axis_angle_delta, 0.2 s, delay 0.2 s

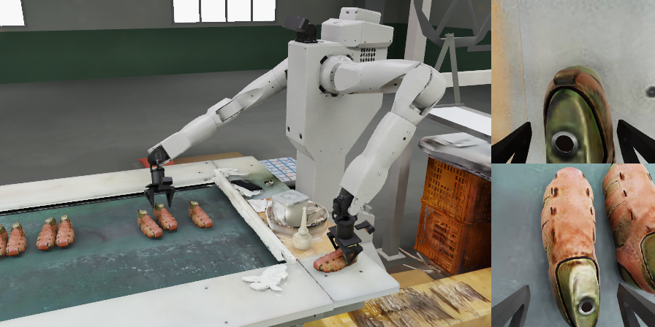R 736 -34 21, 3 53 -85, 97 21 16, 74. L 218 596 36, -14 -16 -98, -4 99 -16, 74. Camera 981 1777 865, -31 -89 -34, -94 33 0

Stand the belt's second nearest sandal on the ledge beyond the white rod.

right position: -0.1 1.8 -2.1; rotation: 0.45 0.54 0.72 0.2; gripper: 7.4
left position: 0.2 0.1 3.7; rotation: -0.19 -0.96 0.21 0.2; gripper: 7.5
